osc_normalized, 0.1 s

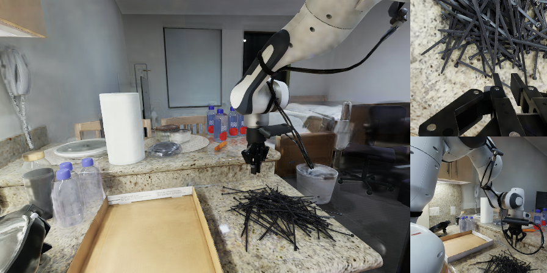R 566 -75 111, -6 2 -100, -19 98 3, 18. Camera 21 402 426, 87 -43 -25, -44 -90 -2

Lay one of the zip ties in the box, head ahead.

[0.007, 0.002, -0.031, -0.005, -0.007, -0.001, 0.59]
